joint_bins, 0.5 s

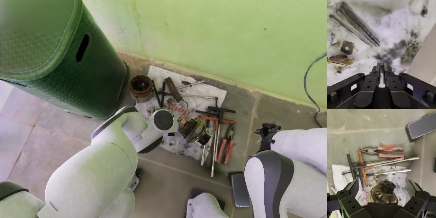R joints -1 -41 1 -153 0 113 45, 335 -228 335, 3 0 -100, -100 0 -3, 85. L joints 1 -8 -19 -171 14 156 -5, 283 159 76, -5 16 -98, -94 -34 -1, 5. Camera 231 80 921, 20 7 -98, 34 -94 0

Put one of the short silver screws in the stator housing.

128 128 128 128 128 128 128 255 124 111 133 130 110 113 151 0
